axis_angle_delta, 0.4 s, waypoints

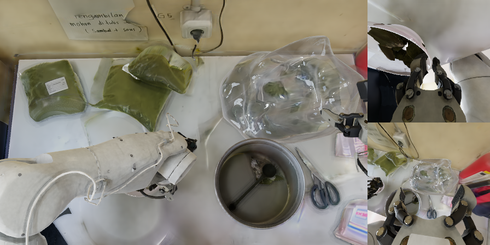R 455 -339 365, 77 24 -59, 28 -96 -1, 120. L 314 76 95, -15 13 -98, -64 -77 0, 10. Camera 223 13 1090, 26 -1 -97, -3 -100 0

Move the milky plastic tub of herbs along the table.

left position: -0.4 -1.0 -0.4; rotation: -0.14 0.12 0.98 0.3; gripper: 0.0
